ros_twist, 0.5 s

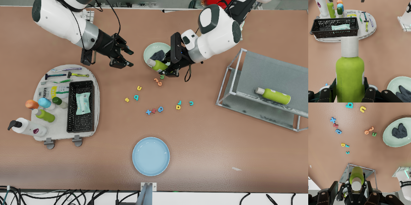R 460 -74 370, -1 66 -75, -100 -2 0, 55. L 453 58 280, -2 -70 -72, -100 2 1, 47. Camera 882 21 1035, -33 0 -95, 0 100 1

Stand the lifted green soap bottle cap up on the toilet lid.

right_twist: {linear: {x: -0.003, y: 0.036, z: -0.022}, angular: {x: 0.02, y: 0.00, z: 0.00}}
right_gripper: {position: 0.055}
left_twist: {linear: {x: 0.000, y: 0.002, z: 0.001}, angular: {x: 0.00, y: 0.01, z: 0.00}}
left_gripper: {position: 0.006}
